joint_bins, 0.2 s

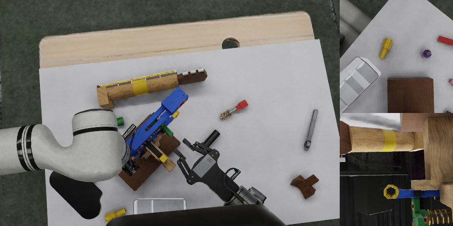R joints -32 122 -129 -55 155 62 11, 222 -23 220, 77 64 -5, -64 77 1, 22. L joints -56 -97 138 107 119 94 -38, 216 107 212, -1 2 -100, 77 64 1, 10. Camera 147 14 1018, 19 -2 -98, -11 -99 0

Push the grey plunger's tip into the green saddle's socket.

128 128 128 128 128 128 128 86 128 128 128 128 128 128 128 0
